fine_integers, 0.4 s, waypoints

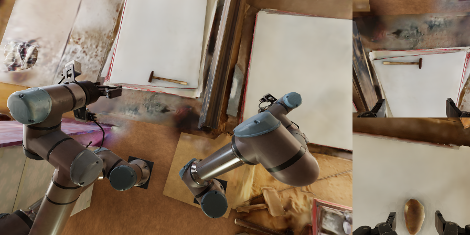R 538 -484 40, 0 -1 -100, -17 99 -1, 61. L 374 283 564, 52 -1 -86, 0 100 -1, 88. Camera 213 -87 1136, 16 15 -98, 23 -97 -11
53802,-48435,4013,-2666,31265,-125,6055,37380,28335,56445,-20,25982,-151,8759

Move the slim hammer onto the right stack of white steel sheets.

54817,-43578,14425,-2633,31343,-74,6043,37380,28334,56443,-19,25983,-151,8760
